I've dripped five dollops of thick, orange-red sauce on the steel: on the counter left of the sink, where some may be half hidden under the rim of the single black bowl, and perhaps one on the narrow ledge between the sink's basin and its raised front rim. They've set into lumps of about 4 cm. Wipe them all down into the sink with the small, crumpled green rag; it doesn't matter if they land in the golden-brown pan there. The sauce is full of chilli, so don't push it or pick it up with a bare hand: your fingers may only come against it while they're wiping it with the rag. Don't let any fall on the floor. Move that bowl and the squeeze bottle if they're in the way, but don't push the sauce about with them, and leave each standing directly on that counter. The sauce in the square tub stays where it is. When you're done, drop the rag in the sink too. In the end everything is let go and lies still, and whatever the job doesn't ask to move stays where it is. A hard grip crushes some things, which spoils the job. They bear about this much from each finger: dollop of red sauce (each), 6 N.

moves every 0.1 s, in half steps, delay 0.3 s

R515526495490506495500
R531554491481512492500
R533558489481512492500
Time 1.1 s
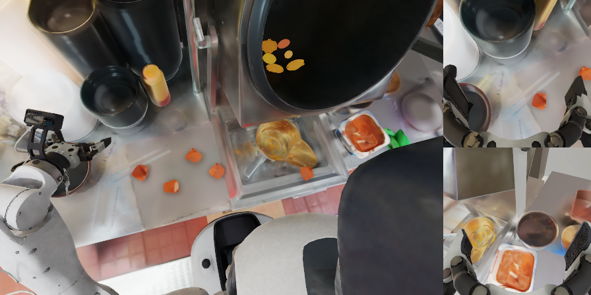C573 R663622333436525573575502566121e670647229 L417651304515558580599497484121e436652191

R533558489481512492500e512478459
R537562488479514492500e515470455
R536566486477514490500
R535562488479514490500
R535562488479512490500
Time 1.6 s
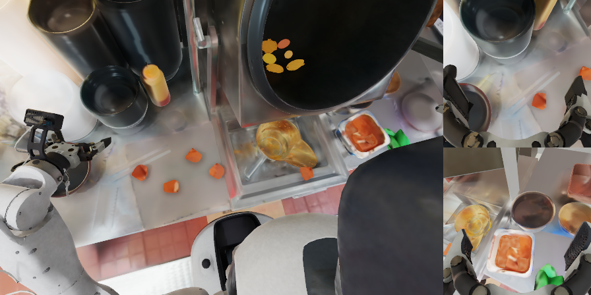C573 R670634331445540574582506557121e670646225 L417651304515558580599497484121e436652191

R533558489479512492500e510474477
R533562489479514494500e513470475
R538566486477514490500
R534560485479512490500
R531560487479512492500
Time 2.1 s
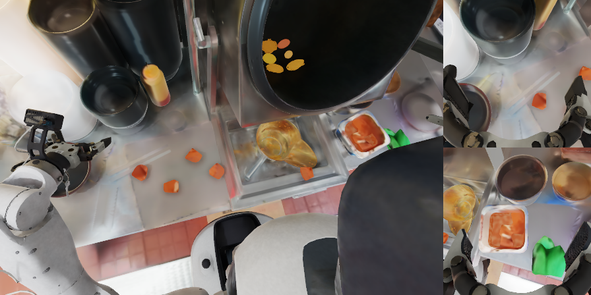C573 R679650329458558570589509546121e672642220 L417651304515558580599497484121e436652191

R535564488477514492500
R533562489479512492500e510474497
R531560489479512492500e512472497
R536566484477512490500
R531562487479512490500
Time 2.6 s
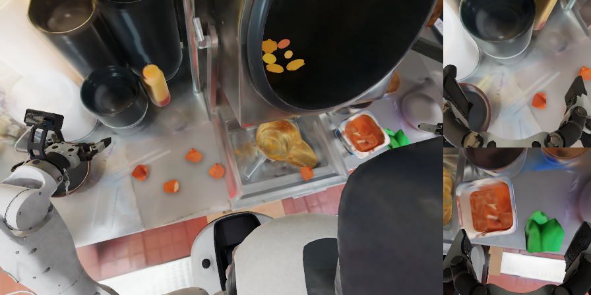C573 R689665326472573562594508533121e673639218 L417651304515558580599497484121e436652191

R533562487479512492500
R533560487479512492500
R531556489481512492500
R517534494488506495500
R515528493488506495500e507478511
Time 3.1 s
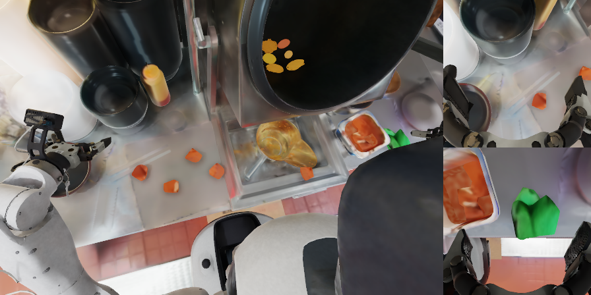C573 R697681323485585550598505520121e675634220 L417651304515558580599497484121e436652191

R517530494488506495500e509476513
R515530491488504495500
R515524493490504497500
R513520495492504497500
R508516497494504497500
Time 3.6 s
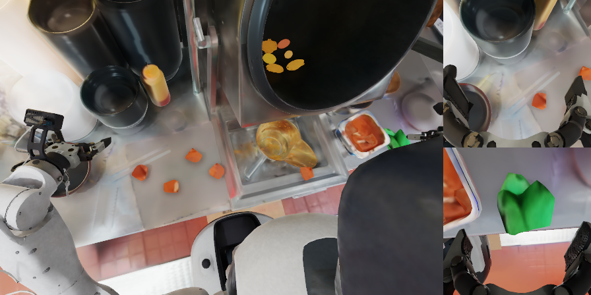C573 R702690321493591541599502513121e677630223 L417651304515558580599497484121e436652191

R508516497496504498500
R508514497496504498500
R509514495494502497500
R508512497
R504508496
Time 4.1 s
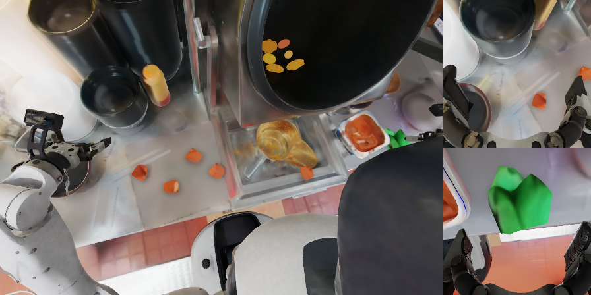C573 R705694320496593537600501510121e678628225 L417651304515558580599497484121e436652191

R502504496
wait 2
R500528498484502498500
R498554498470502497500
R498560502464500496500
R502556504464498494500
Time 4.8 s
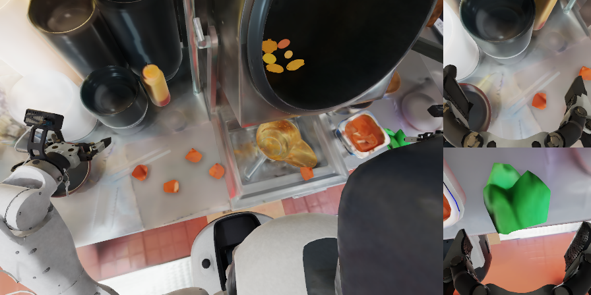C573 R706697320497594533600500508121e678626228 L417651304515558580599497484121e436652191

R510552501475498491500
R515546495485496492500
R509534489490498495500
R509528491494500495500
R502528498
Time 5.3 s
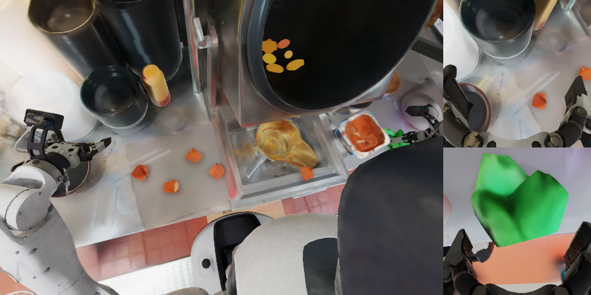C573 R704711321497599511600502507121e676613250 L417651304515558580599497484121e436652191

R503524494
R503518494
R502516496
R502516498
R502510498
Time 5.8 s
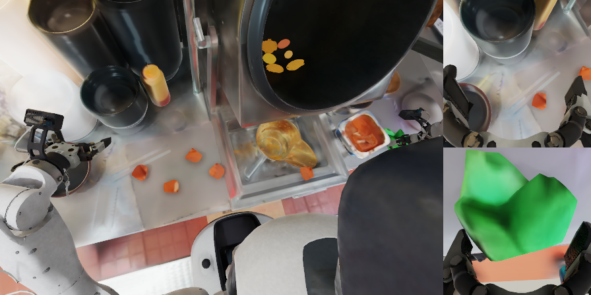C573 R705718320499600508600501507121e673611258 L417651304515558580599497484121e436652191

R502504498
R500498500500498500484
R500496500500498500484
R500494500500500500475
R500494500500500500483
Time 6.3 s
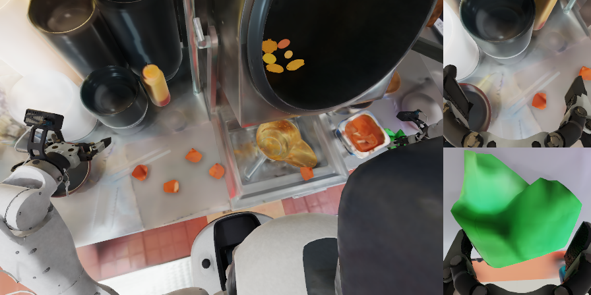C573 R706720320499600508600500508118e672612260 L417651304515558580599497484121e436652191

R500494498500502500475
R500496496500502500482
R500498498500500500475
R502500498500500500482
R500500496500500500474
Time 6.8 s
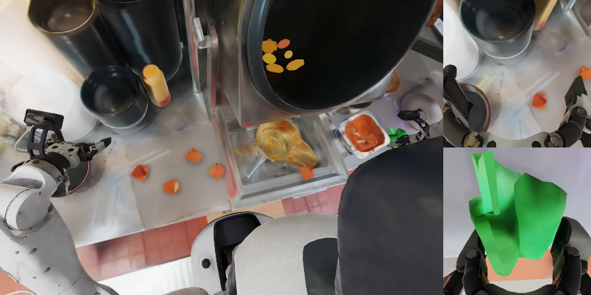C573 R705719320499600508600500508082e673611259 L417651304515558580599497484121e436652191

R500502496498500500481
R501502494498500500489
R500500500
R500500500
hold
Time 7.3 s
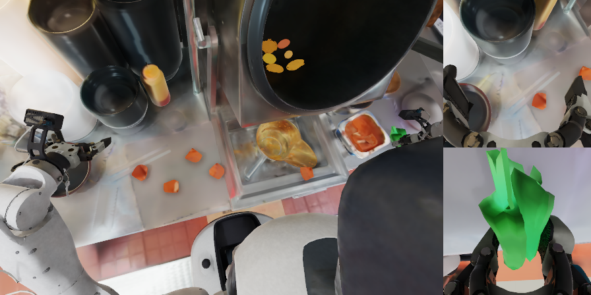C573 R706717320499600508600500508049e673611258 L417651304515558580599497484121e436652191

R500500500502500500514
hold
R500500500500502500496
R500500502500500500489
R500500500500500500492
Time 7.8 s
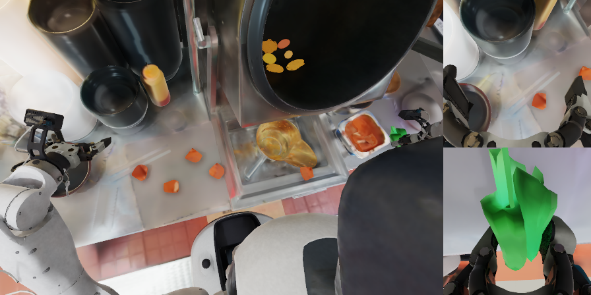C573 R706718320499600508600500509057e673611258 L417651304515558580599497484121e436652191

hold
hold
hold
hold
hold
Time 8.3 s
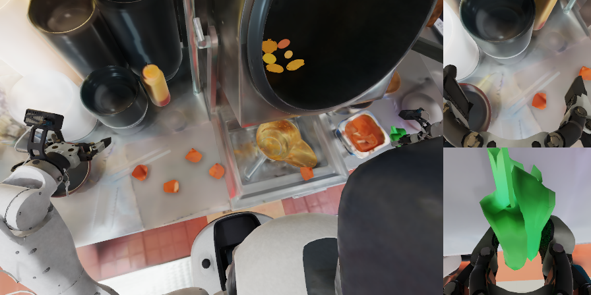C573 R705718320499600508600500508051e674612257 L417651304515558580599497484121e436652191

R500454498500500504494
R499408494497500508494
R485386509503504512488
R473386511505506513494
R451424507507504515488
R432462501507500515494
R429480489501500514488
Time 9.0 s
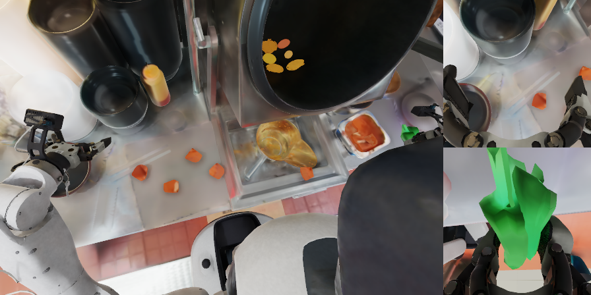C573 R705701316496600502600504508047e677614247 L417651304515558580599497484121e436652191

R427488488499500512494
R427494488499498510488
R427500486499498510494e502502478
R455502491499498506488e503490486
R459504486497498506494
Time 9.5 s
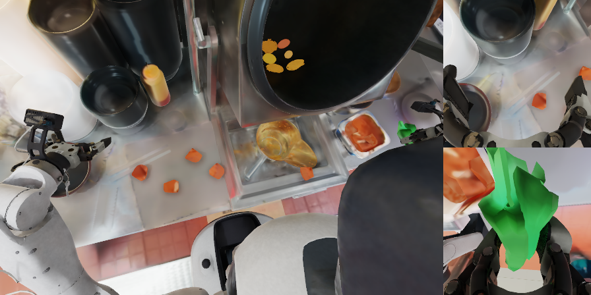C573 R689692314485599502599515506044e678622238 L417651304515558580599497484121e436652191

R441500484497500508494
R429500483497498510494
R453500489497498506504e503488492
R455502489497498506500e503484492
R441502484497498506500
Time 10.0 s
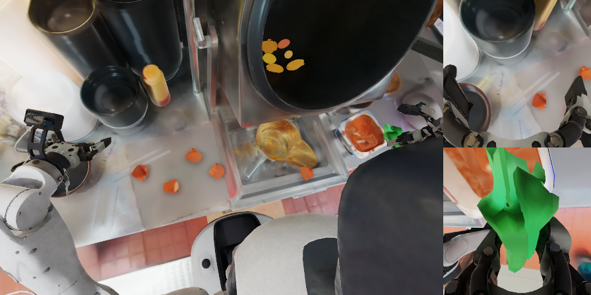C573 R674692311478598500597522506043e678623233 L417651304515558580599497484121e436652191

R430502481497498508500
R455500489499498508500
R455502489497498508500e502484498
R439502484497500508500e502482498
R430502479495498508500
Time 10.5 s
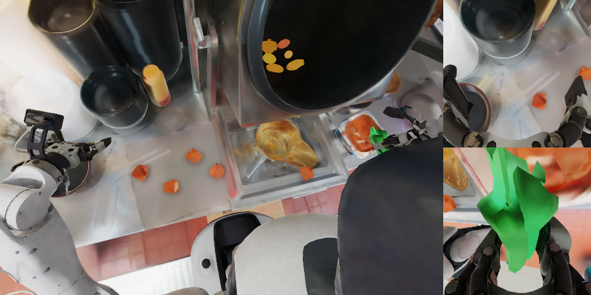C573 R659692308472596498596528507043e679623231 L417651304515558580599497484121e436652191

R455502485497498506500
R455504487497498506500
R439504484497500508500
R428504480497498510500
R455504487497498506500e501486506
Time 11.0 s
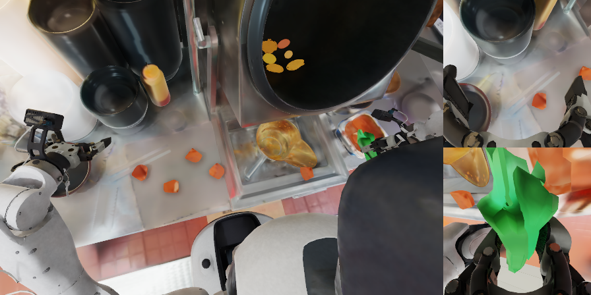C573 R646692304466594496594534506043e679620230 L417651304515558580599497484121e436652191

R457512484497498506500e501484508
R446522480497498506500
R440524474495498508500
R458516480497498506500
R469520485498498504500
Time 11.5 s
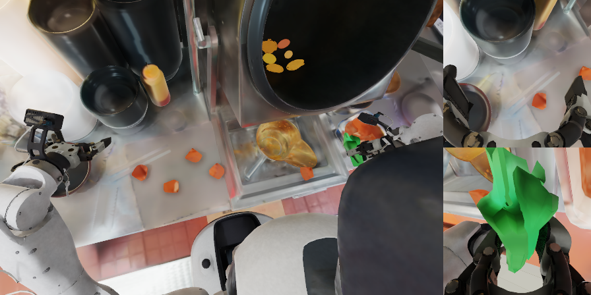C573 R632694301460592495591540506043e679619231 L417651304515558580599497484121e436652191

R473524487500500504500
R476524483498498504500
R479520486
R483516490500500504500
R485512490
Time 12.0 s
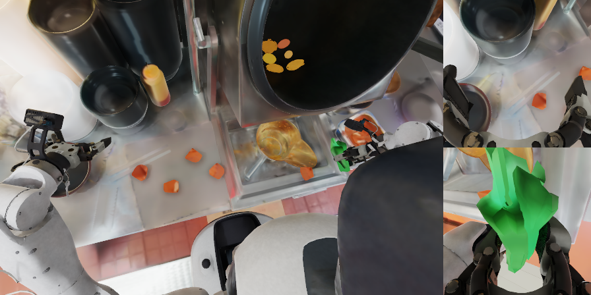C573 R623699297456590494589544506043e679618232 L417651304515558580599497484121e436652191

R487510491
R489510493
R489512493498498502500
R489512491
R492508495
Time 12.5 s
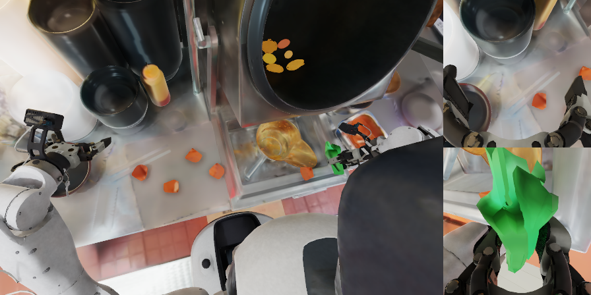C573 R619703295454589494589546506043e679618233 L417651304515558580599497484121e436652191

R496502498
hold
hold
hold
hold
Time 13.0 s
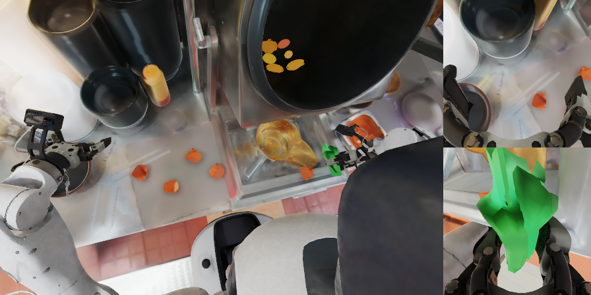C573 R617704294454588493588547506043e679618234 L417651304515558580599497484121e436652191

hold
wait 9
R494522497500500504500
R486544495499500506500
R479552488498500504500
R469546485498500504500
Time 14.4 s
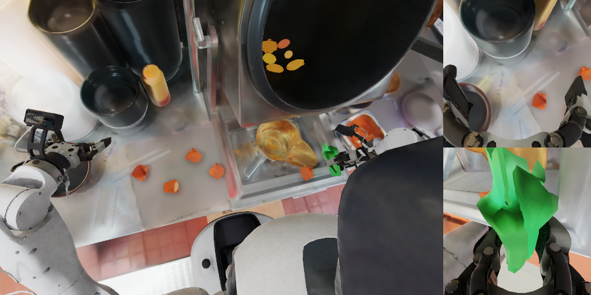C573 R617705294453588493588548506043e679618235 L417651304515558580599497484121e436652191

R453526483
R442508482
R429498485498502500500
R429500485498508500500
R431500489500510500500
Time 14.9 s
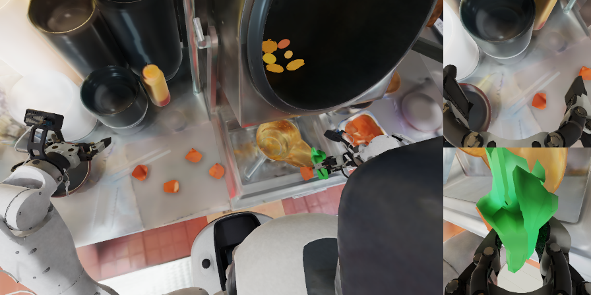C573 R608714292450586493586551505042e678616243 L417651304515558580599497484121e436652191

R430500493500512500500
R428502501500512500500
R427502505498512500500e463476581
R453500503e470478561
R455498509502504498500
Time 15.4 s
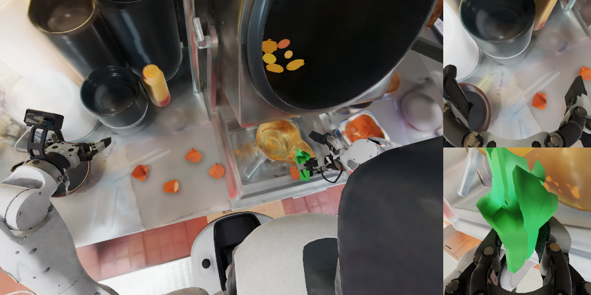C573 R590714291449586498586551494042e675614254 L417651304515558580599497484121e436652191

R438496516502512500500
R451496505500506500500
R452490495501498490500
R442482496504496482500e434470574
R438476494505492486500e432466569
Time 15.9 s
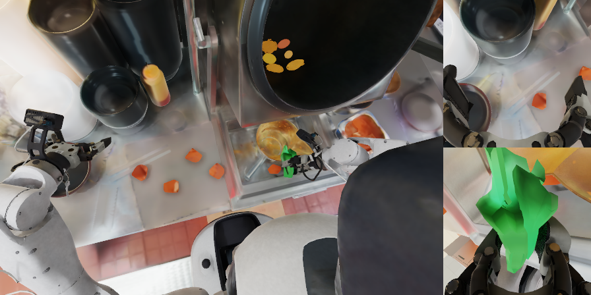C573 R576713293449586503585550485042e666610270 L417651304515558580599497484121e436652191

R447474490506488483500
R443470486504488478500
R439468486504488482500
R461480490503492490500e436468536
R469486493503494492500e439462528
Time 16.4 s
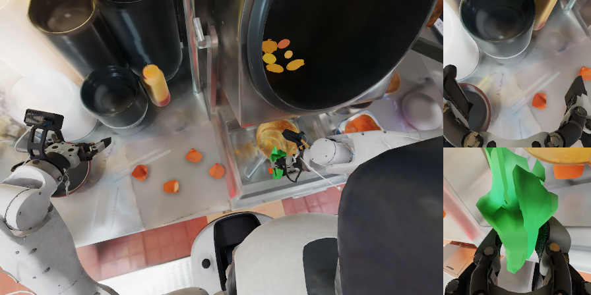C573 R564710291464593503592536488042e652605284 L417651304515558580599497484121e436652191

R474486499505494488500
R472484499505494488500
R474484499503494492500
R478488502503496494500e453466511
R483490504502498496500e453462507
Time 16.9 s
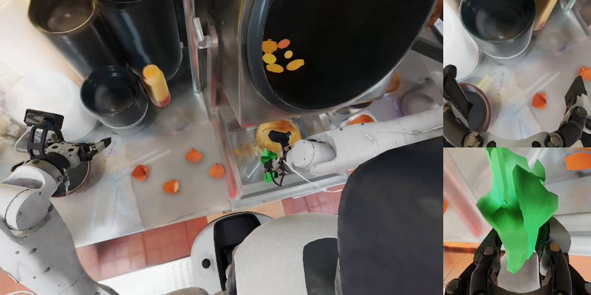C573 R555705288475597503597525494042e636599293 L417651304515558580599497484121e436652191

R487492507505496494500
R488492503503498494500
R486490503502498496500
R485492505e468474501
R491494505e476478500
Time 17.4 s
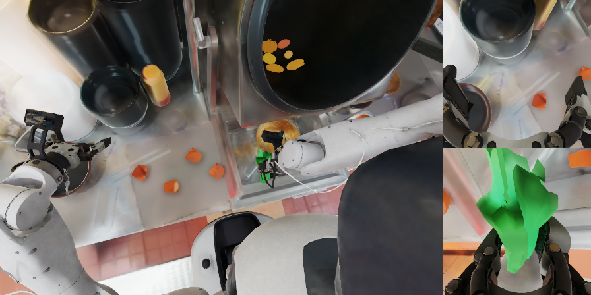C573 R551703287480598503598520496042e626593295 L417651304515558580599497484121e436652191

R501498508
R501498506
R500498504
R500498504
hold
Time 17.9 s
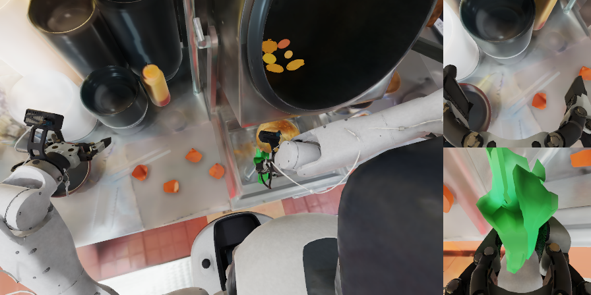C573 R549702287481598503598519498042e620590295 L417651304515558580599497484121e436652191

hold
R473500493502500496500
R444502482503500492500
R429502470501496494500
R429502468501496494500e404492498
R429502470501498494500e400488492
R430500477505498494500
R428500474504498496500
R429500468501498494500
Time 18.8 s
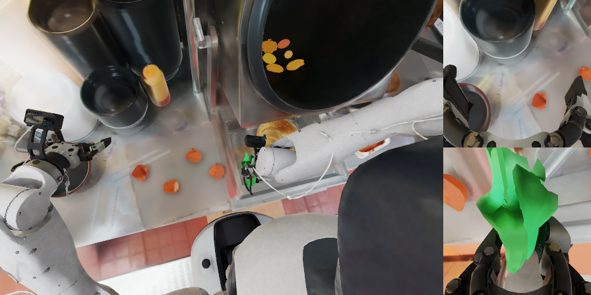C573 R536702282488599504599512496042e604590296 L417651304515558580599497484121e436652191

R431500471501498494500e415496471
R428502472502498496500e415496467
R428502474503498494500
R430500473503498494500
R429502468502500496500
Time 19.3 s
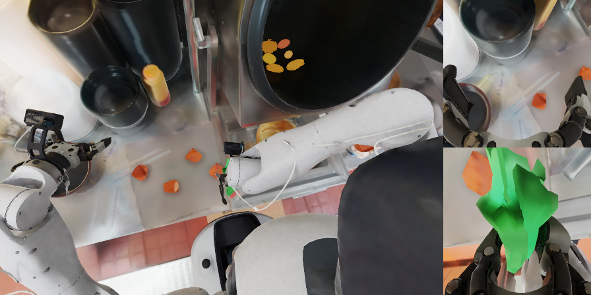C573 R519702276493600506600507496042e583590291 L417651304515558580599497484121e436652191

R429504467501500494500
R431504469501498494500
R444524474500498496504
R460540480
R478540484
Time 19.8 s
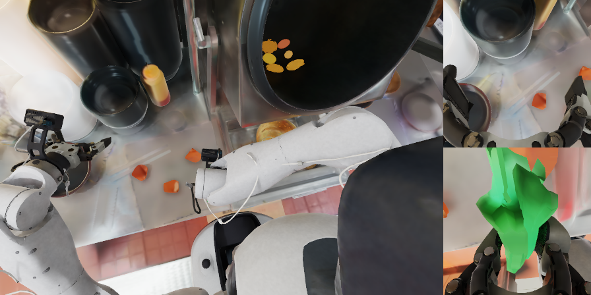C573 R503703271500600509600501496042e566594283 L417651304515558580599497484121e436652191

R488534485
R493530487
R499526494
R502522496
R500516496
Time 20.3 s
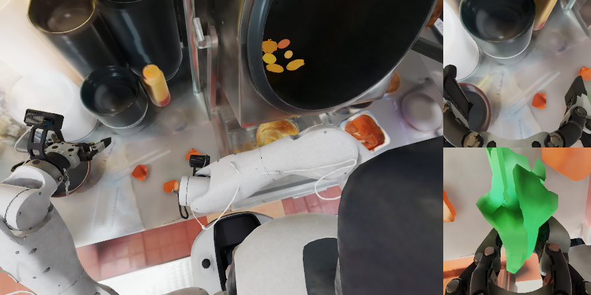C573 R495711268501600509600500497041e559605280 L417651304515558580599497484121e436652191

R500516496
R500516496
R500516496
R500516496
R500510498500500500540
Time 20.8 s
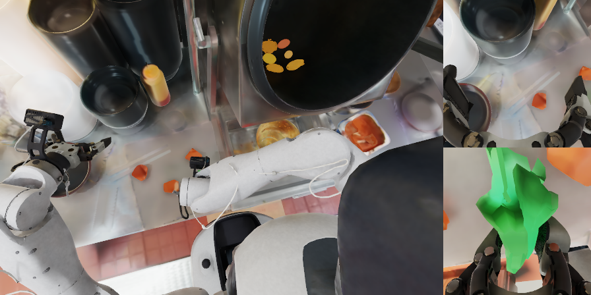C573 R495715267501600509600500497041e559610280 L417651304515558580599497484121e436652191

R500506498500500500540
R500504498500500500538
R500502498500500500519
R500500498500500500508
R500500496
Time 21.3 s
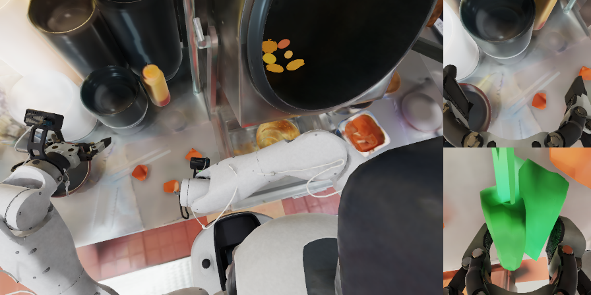C573 R495717267501600509600500497078e559612280 L417651304515558580599497484121e436652191

R498502496
R498502496
R498500498
hold
hold
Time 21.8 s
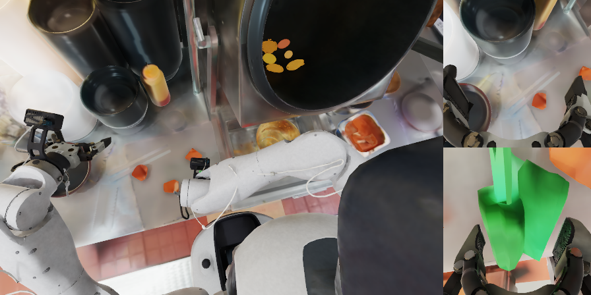C573 R495718267501600509600499497091e559612280 L417651304515558580599497484121e436652191

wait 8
R502470500
R504440500
R501424506e502422496 Le488480483
R501452508e497438492 Le484476478
R518460520508494501500 L522518486492500501479
R542458522508488501500 L544528478488498501479
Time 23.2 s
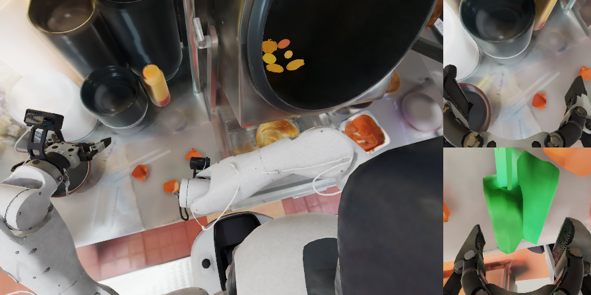C573 R496710266501600508600499497091e560607281 L417651304515558580599497484121e436652190

R540456524506488503500 L544526480488500501487
R547472527506486503500 L542522482490500501500e491476467
R559486530508482503500 L544524480488500501500e488470463
R567490533510482503500e552454519 L549530477486502501500
R546494521506490503500e528460503 L531518487492500501500
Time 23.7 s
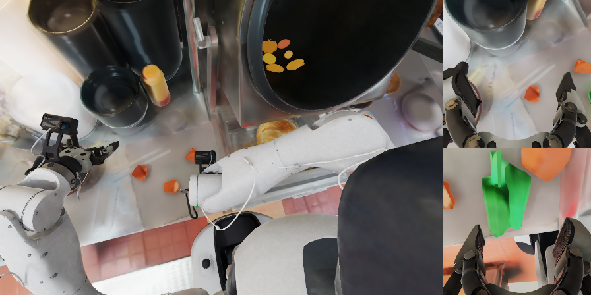C573 R502700270499599513600501505091e566594283 L424655300513564576599496485100e436651186

R547494527508488501500 L531518489494500501500e490476479
R559492532510482503500 L540524484490500501500e487470474
R571492535508482503500 L548530479486500501500
R546496521504490500500e525458493 L531518487492502499500
R546496521506490501500e518452486 L531518487492502501500
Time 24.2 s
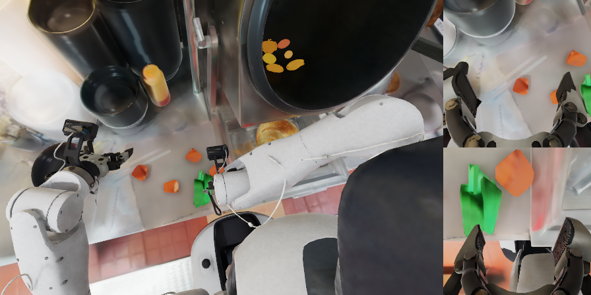C573 R515698277493598520598503521091e576586287 L433660296512570570599496487100e435647180

R559490532512482501500 L540524482490498501500e484466482
R575492536510482501500 L550528479488500501500e480458482
R548494521504490500500 L532522485492502501500
R548496521504490500500e527468489 L531520487492502501500
R557492528508482503500e537462488 L540526482488500501500
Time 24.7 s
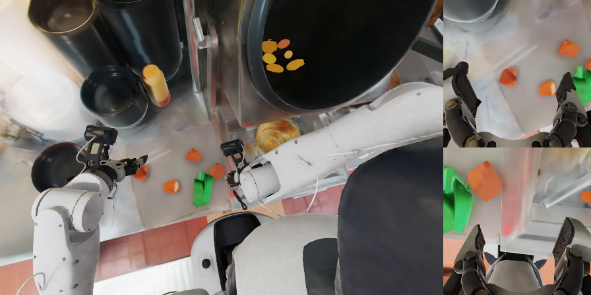C573 R528696284487596525593503536091e586577288 L442666292511577563599495489100e433643177

R575492536512482501500 L548530479488502501500e480464498
R548494521506492501500 L531518487494502501500e480462496
R550494519504490500500 L532520485492502501500
R558492526508482503500 L540526482488500501500
R575494530510484503500 L548530479486500501500
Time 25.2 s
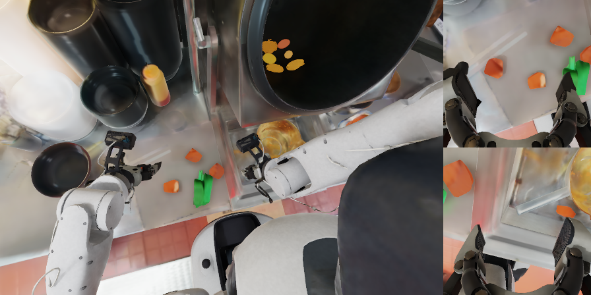C573 R541694290481594529587502549091e597570286 L451671288511582556599494489100e431638176

R548496519504492500500 L530518487492502501500
R550494517504492500500 L531518487494502501500e481464510
R558490524509482507500 L540524482490500501500e476454520
R578492526510484505500 L549532473486502503500
R578492526507486507500 L547530477488500503500
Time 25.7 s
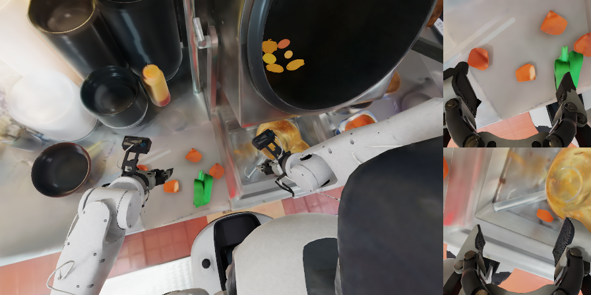C573 R553693295474591532579501561091e607566284 L459676284510586549599493491100e427633179

R576492526507484511500 L549530477488500501500
R576494524507486511500e560492480 L544528478488500501500
R576494522507486509500e560496482 L544528478488500503500
R574492522507486511500 L548528479488500501500
R574492526509486511500 L548528479488500501500e502518538
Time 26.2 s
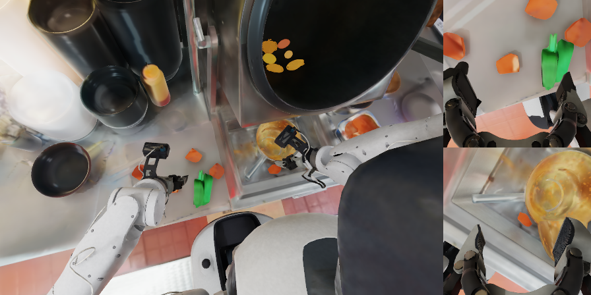C573 R569691301460586533566502576091e618561279 L471683278509592539599493493100e423628186

R576492526509486511500 L544528478488500501500e502514540
R576492524507486511500 L542528478488500501500
R572494524507488509500 L540528480490498501500
R549498515506494505500e537510490 L526520487494500499500
R537498512504494504500e535510492 L517518488494500499500e496490522
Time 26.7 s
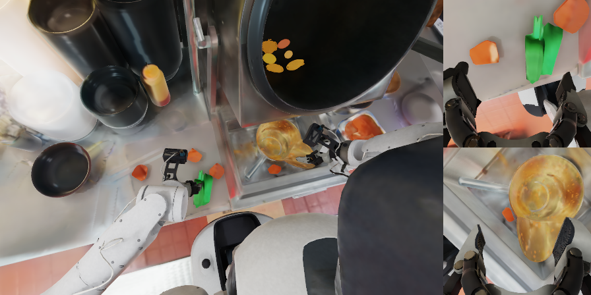C573 R585688306445578530550502586091e630561276 L482690272508596527600493494100e424634196

R533494511503492506500 L515518488494496501500e493486525
R537496514504494504500 L511518489494498503500
R529498509504496504500 L509516491
R523500506502498504500 L507514493496498502500
R520500502500498502500 L505512492e495486514
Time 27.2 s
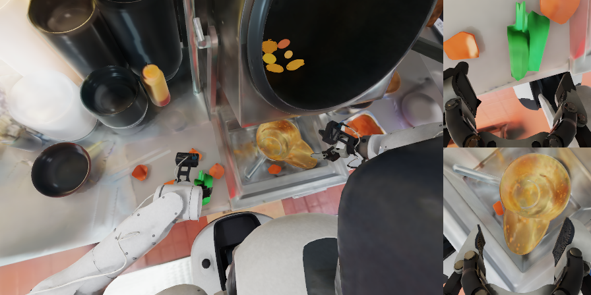C573 R596687309438573528542501591091e637563274 L490694269508597521600493495100e425637203

R518500504502496502500 L505510494498496500500e491480513
R518500504 L499512492
R518500502500498502500 L499512492496498502500
R516500502 L501512494
R512502501 L496508498
